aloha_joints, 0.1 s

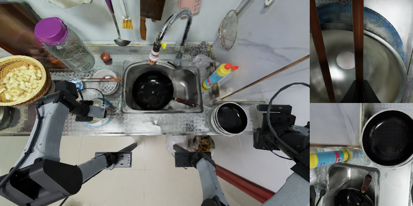R joints -38 64 89 -81 -1 54, 190 -373 312, 45 -33 -83, -89 -6 -46, 98. L joints 21 91 66 -66 -1 112, 249 326 92, -2 0 -100, -100 2 2, 6. Camera 151 0 704, 25 -1 -97, 0 -100 1
[0.363, 1.580, 1.155, -1.160, -0.010, 1.951, 0.06, -0.655, 1.125, 1.556, -1.411, -0.015, 0.942, 0.99]

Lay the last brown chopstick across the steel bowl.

[0.372, 1.612, 1.188, -1.148, 0.000, 1.952, 0.00, -0.655, 1.125, 1.556, -1.411, -0.015, 0.942, 1.00]
